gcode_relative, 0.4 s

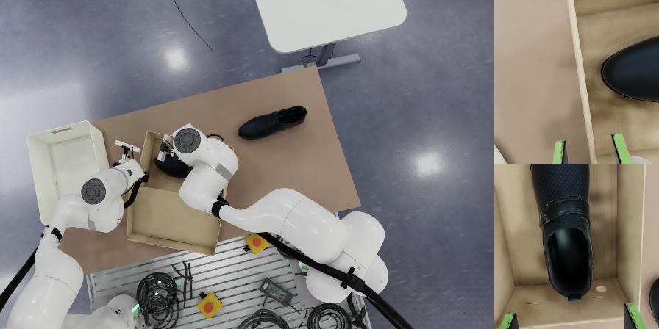R 437 -66 207, 0 0 -100, 90 -44 0, 88. L 485 180 120, 28 -13 -95, -42 -91 0, 43. Camera 199 -155 1445, 15 -4 -99, -25 -97 0

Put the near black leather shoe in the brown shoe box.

T2 G91 G1 X4.9 Y9.9 Z53.9 A0.1 B0.0 C0.1 S60.2
